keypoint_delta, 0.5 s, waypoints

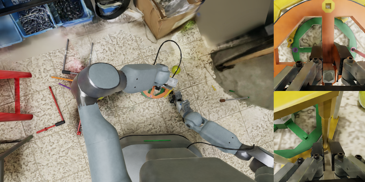R 319 1065 61, -29 71 65, 91 0 41, 8. L 237 972 81, 25 96 -9, -35 0 -94, 16. Camera 1105, 9 100 5, 100 -9 0

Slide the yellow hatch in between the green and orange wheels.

R483500500508500504494500498 L500500500506500515495500485
